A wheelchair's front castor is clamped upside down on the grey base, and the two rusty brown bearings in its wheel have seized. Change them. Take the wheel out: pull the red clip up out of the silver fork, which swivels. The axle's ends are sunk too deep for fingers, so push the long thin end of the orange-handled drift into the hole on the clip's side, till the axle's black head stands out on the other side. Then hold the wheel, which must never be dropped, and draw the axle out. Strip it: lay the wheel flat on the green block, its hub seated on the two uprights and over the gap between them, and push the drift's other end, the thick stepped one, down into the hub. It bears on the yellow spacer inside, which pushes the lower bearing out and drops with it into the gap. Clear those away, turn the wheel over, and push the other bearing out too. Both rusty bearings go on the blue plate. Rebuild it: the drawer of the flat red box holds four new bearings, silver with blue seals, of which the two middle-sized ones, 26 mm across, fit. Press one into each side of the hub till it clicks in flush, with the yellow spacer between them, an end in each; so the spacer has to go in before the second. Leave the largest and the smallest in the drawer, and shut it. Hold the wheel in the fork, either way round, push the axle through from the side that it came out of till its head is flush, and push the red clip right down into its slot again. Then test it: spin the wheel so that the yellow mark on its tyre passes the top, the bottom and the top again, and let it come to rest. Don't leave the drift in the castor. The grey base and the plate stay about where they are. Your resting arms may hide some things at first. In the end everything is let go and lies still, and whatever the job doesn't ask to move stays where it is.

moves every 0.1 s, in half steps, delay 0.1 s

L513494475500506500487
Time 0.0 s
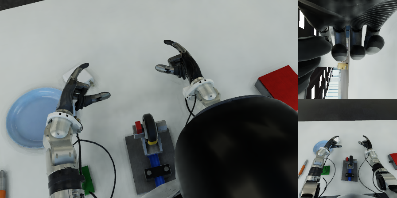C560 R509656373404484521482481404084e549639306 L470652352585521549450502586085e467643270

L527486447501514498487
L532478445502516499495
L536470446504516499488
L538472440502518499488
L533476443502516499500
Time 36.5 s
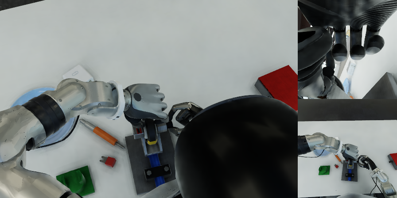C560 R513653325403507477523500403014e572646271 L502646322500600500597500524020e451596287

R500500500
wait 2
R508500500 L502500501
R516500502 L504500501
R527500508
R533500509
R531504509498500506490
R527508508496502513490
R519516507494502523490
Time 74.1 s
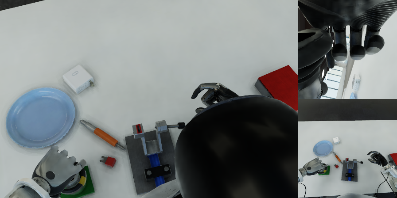C560 R528649336402494479521499402027e577644278 L457662298483598511556500583069e460636238

hold
hold
R473482513521500493520 L500476500
R446464529541500489520 L499452502
R426454533554500484527 L516448517494490484490
R425454531556502485520 L533456530488480468490
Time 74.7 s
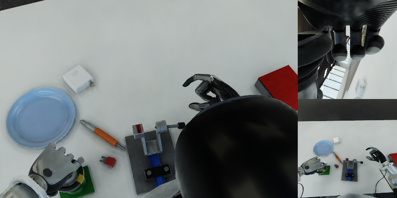C560 R522644339402501479521513403048e575644282 L457657298483598511556501583069e458634239

R427458531557502483528 L548468543481468451490
R426458533557502483522 L553474548476464444490
R451476519537502487510 L556478551473462441490
R478496506514500494500 L556480551471460440490
R494502498 L557482549471460442490
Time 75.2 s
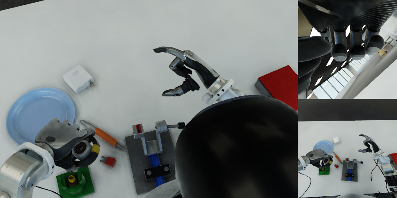C560 R508635346403519484523546414080e567644293 L467649309518598497534496594069e454634247

R496500499 L554482551471460442490
R496498499 L554482551470460444490
R496498499 L552480552470462444490
R496498499 L552482552471460446490
L549482553471460446490
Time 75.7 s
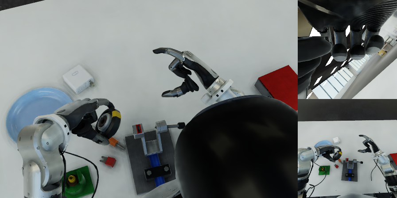C560 R508636346403519484523545414080e567644293 L479643321562578490507508599069e459639262

L549482555471460446490
L549480555471460446490
L549482555471460448490
L551482556471460448490
L551482556473460449490
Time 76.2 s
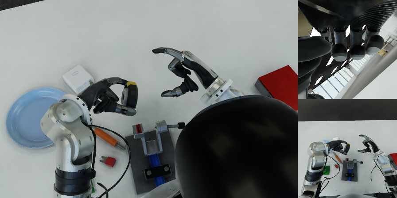C560 R508635346403519484523546414080e567644294 L491638333590543499486531594069e469641275

L550480558473460449490
L531488538482474468490
L512496518491486489490
L500500506
L505496504
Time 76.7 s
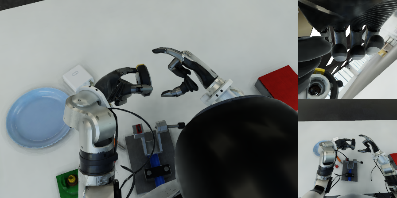C560 R508635346403519484523546414080e567644294 L498636341597517515478549584069e478641283

L508494502
L510494503
L506496502
L504496501
L504496501
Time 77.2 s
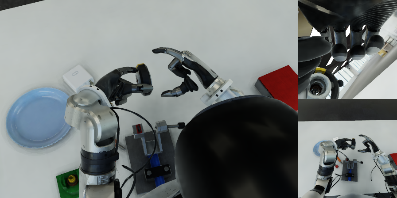C560 R508635346403519484523546414080e567644294 L498636341597519516477549584069e478640283

hold
hold
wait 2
R487502494501496498500
R476504491501494496500
R479506492501494496500
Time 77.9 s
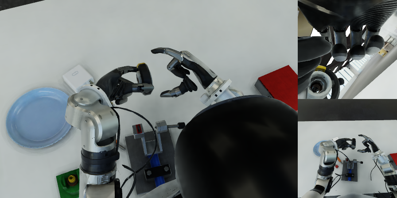C560 R506635345403519482524546415080e566644294 L498635341597519515477548584069e478640283

R481506495
R483504495
R483502495
R485500494
R483500495
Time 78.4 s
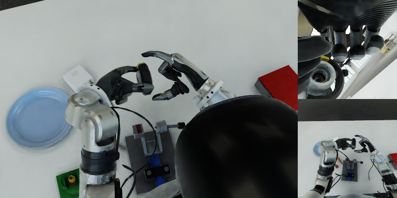C560 R502636344404520481527546415080e564645294 L498635341597519515477548584069e478640283

R483500495
R485500496
R492502498
hold
R500498500500500500469
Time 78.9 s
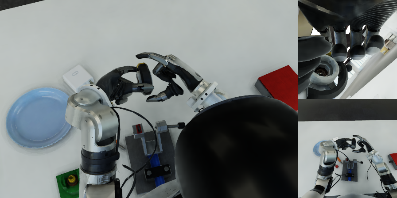C560 R499636343404520481527546415080e563645294 L498635341597519515477548584069e478640283

R502498499501500498469
R504498501500500500484
R502500501500500500484
R502502501500500500484
hold
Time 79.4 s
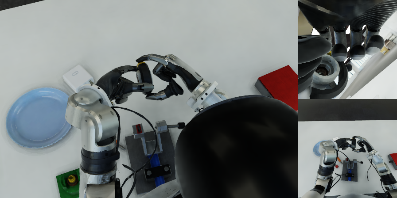C560 R500636343404521481527546416068e563645294 L499635342597519516477548585069e478640283

hold
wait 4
L500502500501502498518
L500502500501502498518
L498500499500500500511
hold
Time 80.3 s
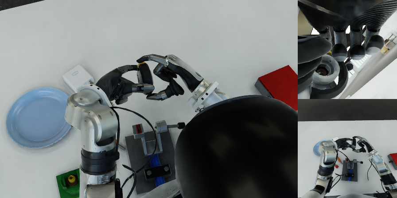C560 R500637343404521481527546416068e563645294 L499635341597519515478548585080e478640283

hold
hold
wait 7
R498470506510496478490 L471500494
R494440513523492455490 L444500486
R491442531531490440490 L418500487499502510500
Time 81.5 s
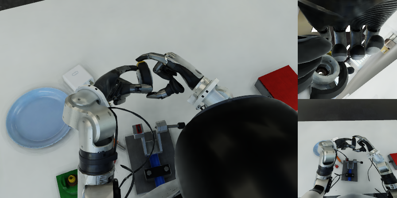C560 R499633344406529480532547418068e564643297 L496635341597520515477548585081e476640283

R488462544530490438490 L413500492499504518500
R491520541529490435490 L407502482499508539500
R497560532527492435490 L407500470499512554500
R503584519529492435490 L418500446501514565500
R502582515530490436490 L433502429500514566500e425466435
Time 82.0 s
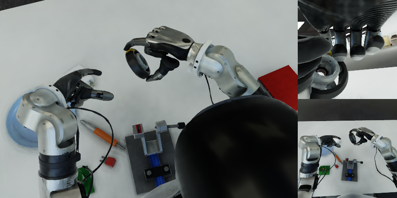C560 R497632350432572484562543434068e564633311 L475635336588546510469541586081e462635277

R502586515532490436490 L443510415501514569500e434470415
R504588516535490435490 L452518412500516566500
R506590516535490435490 L467532416503516565485
R504590516535490435490 L467536424506514568485
R505590518535492435490 L471548427509512571478
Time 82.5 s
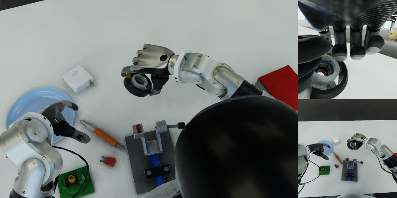C560 R496651351475597500584522451068e561629314 L464642316555583499463526589073e451631258

R507588519535492435490 L472556430509512573484
R511568522525496455490 L476564429506512574479
R511550522516502473490 L476564431508514575485
R511532520509504490490 L480536459506510552495
R505520518507504498490 L487508488507506527500
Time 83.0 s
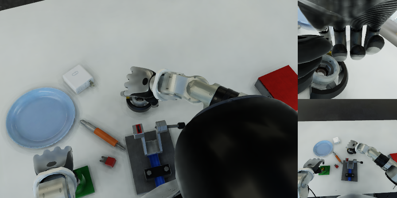C560 R496668351508598515591499460068e554629315 L460658298508600496464506593038e455629236

R506514516504504499490 L491492504506502510500
R506514514504506499490 L492498498
R507508512504506499490 L491498495e508504494
R506502514502506499490 L491498495e508504494
R504496514 L490498497
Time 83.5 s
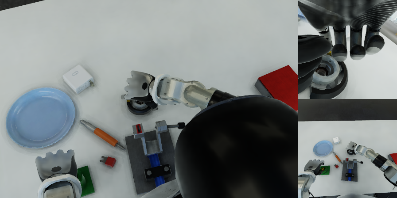C560 R497672352509598517591499459068e553630314 L460658298501600499466501594038e456629233

R504496514 L494500498
R505494512 L497502497
R505494512
R503494511
R502494509
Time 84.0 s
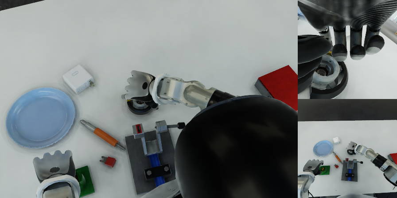C560 R497672352509598517591498459068e552630315 L459658298500600499466501594038e457629232

R500496506
R499496504
hold
hold
hold
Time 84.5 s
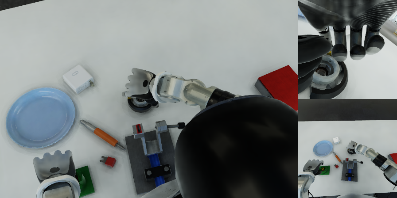C560 R497671353510598517590499457068e552630315 L459658298500600499466501594038e457629232

hold
R500500500500498500514
hold
R501498498500498500512
R502500499500500500507
hold
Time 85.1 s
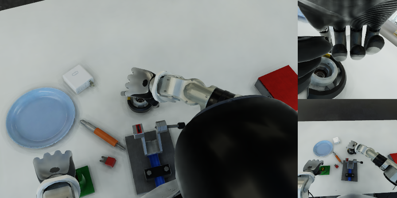C560 R497671354509598518591499458079e552629315 L459658298500600499465501594038e457629232

hold
R501504498
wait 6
R501482498 L500518500
R501468498 L498532499500498500500
R498468499 L500530500
R494470498 L502522501
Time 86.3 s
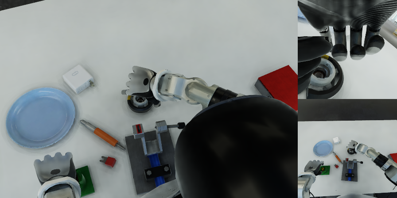C560 R498669353511598519590498457080e553629315 L458661298500600499464501593038e458630232

R496468501 L502516501
R496468501 L502514501
R496472501 L502512501
R496478501 L502510501
R498484501 L502512501
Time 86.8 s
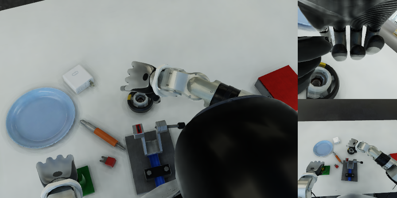C560 R498664353510598518590498457080e554628316 L458664298500600499464501593038e460631232

R498488501 L502516499e514510496
R498490501 L502518499e516510496
R498492501 L500512500
R498492501 L499504502
R498492501
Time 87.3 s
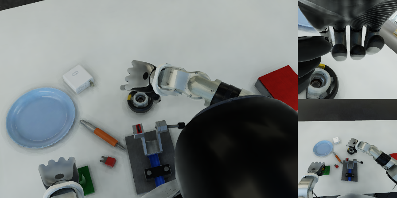C560 R498663353510598518590498457080e554628316 L459667298500600498464501593038e461633231

R498494501 L502500501500500500464
R498496499 L502500501500500500464
L502500501500502500479
L501500502502502501479
L501500502502500501479
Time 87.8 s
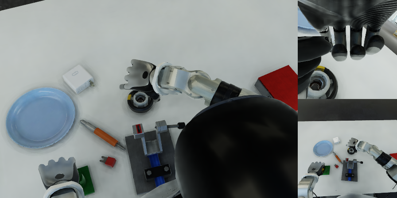C560 R497662353509598518591499458080e554627316 L458667298499600499465501593024e462633231

hold
hold
hold
hold
R529500500500508500494 L500486500
R560500500501514498494 L500472500
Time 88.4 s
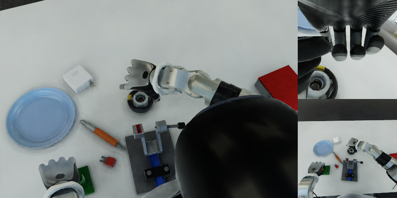C560 R498662353510598518590499457080e555627316 L459667298499600499464501593024e462633231

R578500497502520501500 L499458502
R545498494501512502500 L499468504
R543496495501512502492 L491478516502504501490
R559498498502516501492 L484484527500506500490
R580502497501520498500 L480486534500508500490
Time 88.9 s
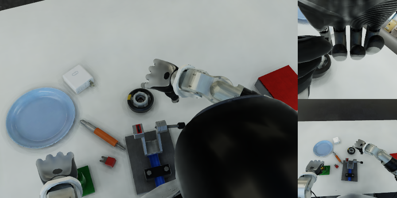C560 R512663353513598518585498447071e566629313 L458661299499600499466500594024e459632233

R549498497502514501500 L486494519
R547496496501514502491 L479502531498508499490
R561500496500516500491 L469508552498512499490
R580502497500520500500 L460510568500516500490e477502554
R550500499501514502500 L472512540499510498490
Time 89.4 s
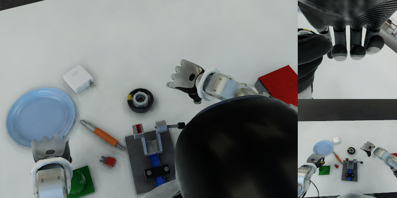C560 R527663352517597516577498437061e576629307 L454661309499600500474500597024e454631241

R550498499501514502492 L472510540499510498490
R563500499502518501492 L468508553501512498490
R582502498501522498500 L460508568500516500490
R550500499502514501500 L472512540498510499490
R552498500501514502492 L470512539498510499490
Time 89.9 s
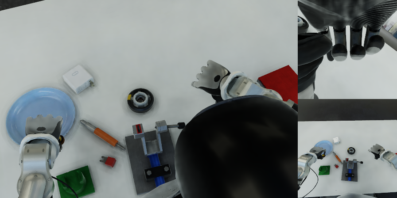C560 R541663352519597515569497427054e585627301 L448663321499600500485500599024e451631252

R565502497502516501491 L466508553501512498490
R584502497502522501500 L460506568501516498490
R552498500502514501500 L472508540499510498490
R553498502502516501492 L479512529499508496490
R566500500502518501492 L483510532501508496490
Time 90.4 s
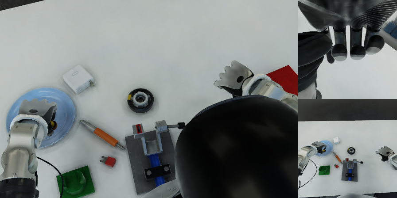C560 R553663351521597514560498420043e591624295 L442666331498600498495502600024e449628263

R588504498502522499500 L478508542503508497490
R560500500502516499500 L482506526
R553500502502514499492 L489508511
R554502501501514498491 L494502507
R561504498501516498500 L497498512
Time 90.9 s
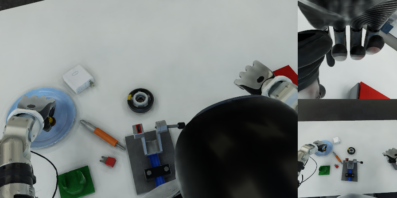C560 R566663351522597512551499414031e595620291 L439670335500600497499503600024e450627269

R552502500501514498500 L495496511
R546502500501512498500 L497494512
R539502501501510498500 L495492511
R534504497499508498500 L497488512506500500490
R526504497499506498500 L497494512
